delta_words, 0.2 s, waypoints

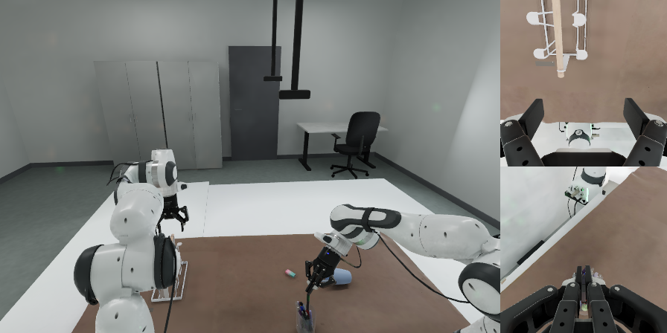R 218 765 727, -58 68 -45, -66 -7 75, 7. L -324 639 903, 5 99 -15, 99 -3 13, 88. Camera 976, 0 36 93, 100 0 0

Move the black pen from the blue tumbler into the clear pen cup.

R left 8 down 20 away 3 tipnear 1 ccw 1 close 6 L open 1
